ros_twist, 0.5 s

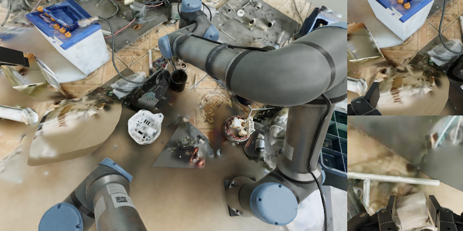R 690 -114 26, 0 0 -100, -32 -95 0, 46. L 379 371 414, 48 -1 -88, -1 -100 1, 88. Camera 105 28 757, 34 -9 -94, -8 -99 7

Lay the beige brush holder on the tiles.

right_twist: {linear: {x: -0.039, y: -0.069, z: 0.025}, angular: {x: 0.00, y: 0.00, z: 0.00}}
right_gripper: {position: 0.007}
left_twist: {linear: {x: 0.000, y: 0.000, z: 0.000}, angular: {x: 0.00, y: 0.00, z: 0.00}}
left_gripper: {position: 0.088}
